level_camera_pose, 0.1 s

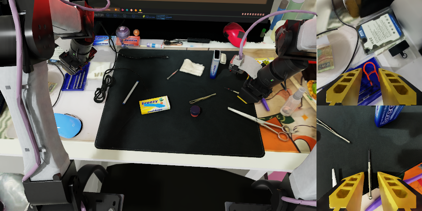R 234 531 417, -35 91 22, 55 1 84, 28. L -307 530 554, -48 83 28, 51 1 86, 34. Camera 544, -3 81 58, 100 4 0
R558633354465591522555501584028 L423633388452583528551501586034

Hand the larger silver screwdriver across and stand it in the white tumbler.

R559633354465591522555502584000 L424634388453584528551501586018
